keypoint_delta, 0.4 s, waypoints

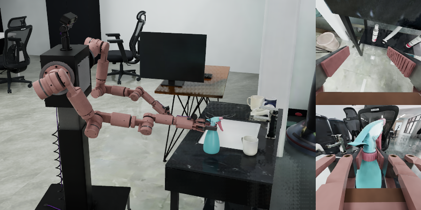R 278 740 1707, 99 12 -9, -9 0 -100, 30. L 116 995 2382, 73 68 -6, -8 0 -100, 81. Base. Camera 902, 0 34 94, 100 0 0

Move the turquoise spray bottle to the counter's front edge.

R493498498497500469502500529 L500500500500500500500500500 B500500500
